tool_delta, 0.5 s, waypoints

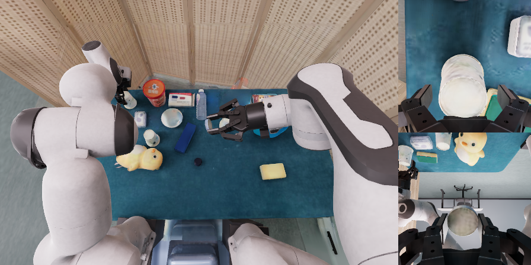R 49 485 224, -91 42 -1, 1 0 -100, 37. L -395 797 530, 0 100 -2, 11 -2 -99, 80. Camera 871, 1 93 37, 100 -1 0

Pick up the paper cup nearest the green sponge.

R500500500500500500464 L500496501502500501437
